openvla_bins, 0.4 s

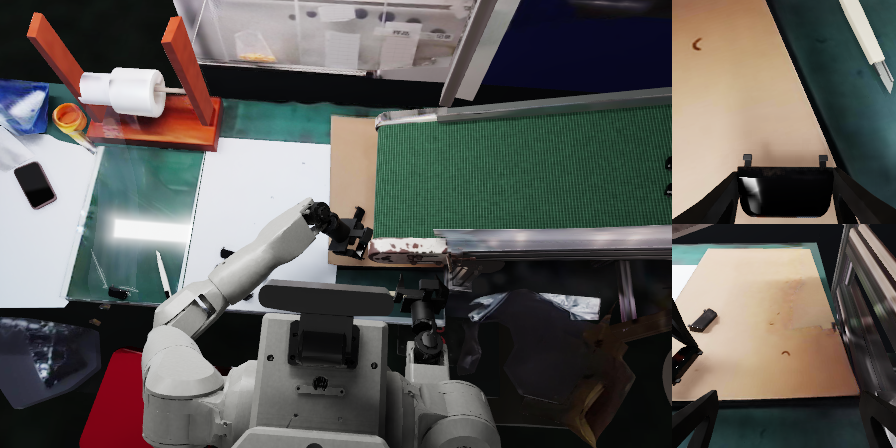R 221 145 1314, 2 -73 68, 100 6 4, 89. L 73 72 1440, 61 48 63, -36 88 -33, 56. Camera 1423, 2 -35 -94

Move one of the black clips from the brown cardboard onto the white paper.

128 128 128 128 128 128 252 126 127 128 128 128 128 141
